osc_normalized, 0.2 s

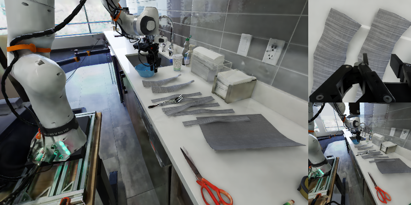R 470 385 113, 0 -3 -100, -35 94 -3, 42. Camera 275 -537 475, 16 82 -55, 97 -22 -4

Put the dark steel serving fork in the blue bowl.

[0.017, -0.332, 0.002, 0.000, 0.000, -0.111, 0.04]
